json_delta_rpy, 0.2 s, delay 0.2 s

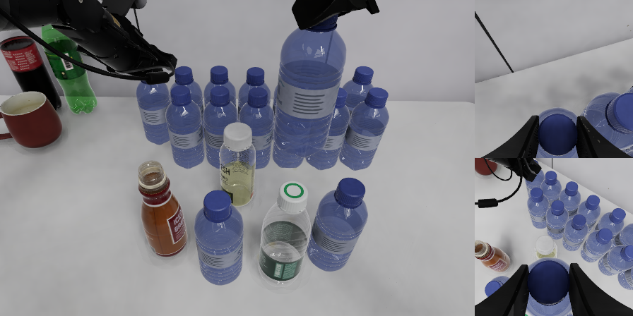R 319 -84 344, 55 41 -73, 59 -81 0, 29. L 546 145 153, 63 -20 -75, -31 -95 -1, 29. Camera 34 -16 440, 72 0 -70, 1 -100 1

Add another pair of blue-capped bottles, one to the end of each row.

{"right": {"position": {"x": 0.2, "y": -0.2, "z": -0.4}, "rotation": {"roll": 0.2, "pitch": -0.2, "yaw": 0.0}, "grip": 0.10}, "left": {"grip": 0.11}}
